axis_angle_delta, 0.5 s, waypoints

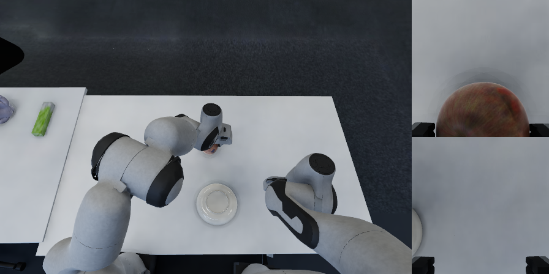R 316 -330 199, 0 1 -100, 1 -100 -1, 76. L 558 -28 60, -1 -1 -100, 0 -100 1, 77. Camera 55 -31 1070, 47 2 -88, 8 -100 2

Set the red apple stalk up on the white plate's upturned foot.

right rotation: -0.17 -0.98 0.03 0.1; gripper: 7.8
left position: 0.0 0.0 -0.2; rotation: 0.32 -0.93 -0.16 0.4; gripper: 7.1
